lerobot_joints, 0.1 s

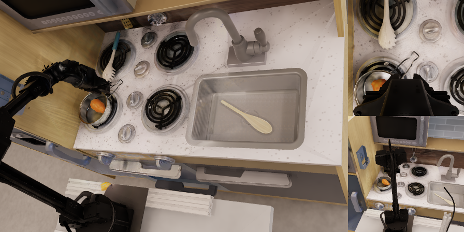R joints 19 11 24 -3 42 18, 319 98 146, 21 2 -98, 5 -100 -1, 24. Camera -7 -500 767, 32 49 -81, 17 -87 -46
{"j1.pos": 18.8, "j2.pos": 11.0, "j3.pos": 23.7, "j4.pos": -3.3, "j5.pos": 41.5, "j6.pos": 18.0, "grip.pos": 43}

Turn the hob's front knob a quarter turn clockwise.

{"j1.pos": 15.1, "j2.pos": 5.5, "j3.pos": 34.4, "j4.pos": 1.1, "j5.pos": 46.1, "j6.pos": 13.4, "grip.pos": 45}
